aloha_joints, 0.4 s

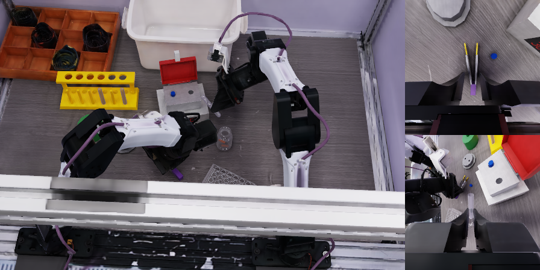R joints 11 125 106 -70 -59 -55, 369 -92 132, -17 84 -51, 87 -12 -48, 10. L joints -57 121 84 -62 -30 -104, 244 37 18, 34 39 -86, 72 -69 -3, 39. Camera -391 -88 1284, 50 2 -87, 5 -100 0
[-0.988, 2.112, 1.466, -1.087, -0.519, -1.818, 0.45, 0.199, 2.185, 1.849, -1.230, -1.029, -0.966, 0.12]

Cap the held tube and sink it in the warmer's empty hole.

[-1.018, 2.140, 1.691, -1.240, -0.685, -1.741, 0.34, 0.199, 2.185, 1.849, -1.230, -1.029, -0.966, 0.00]
